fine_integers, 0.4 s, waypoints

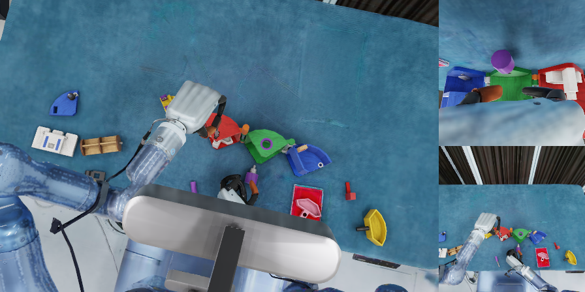R 334 -47 64, 81 -19 -55, 23 97 -1, 27, tips 3 101 110, -8 125 134, -13 79 74, -29 85 66, -47 88 59. L 420 51 263, -9 -49 -87, 98 -21 2, 23, tips -2 103 111, 15 126 134, 23 76 92, 36 81 76, 55 87 71. Camera 216 -5 1103, 18 4 -98, 23 -97 0
33397,-4686,6419,2377,21488,-1451,2722,281,10126,11037,-832,12523,13444,-1286,7872,7383,-2889,8456,6572,-4661,8769,5893,41980,5086,26298,21420,17138,-5531,2295,-249,10263,11091,1451,12619,13386,2285,7603,9152,3643,8142,7555,5477,8725,7138

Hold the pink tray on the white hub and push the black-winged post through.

26530,-19930,6190,3099,20098,-2417,3481,295,10164,10952,-832,12516,13442,-1286,7872,7383,-2889,8456,6572,-4658,8771,5884,41989,5080,26295,21421,17151,-5550,0,-238,10235,11144,1451,12588,13379,2283,7601,9147,3643,8142,7555,5477,8725,7138
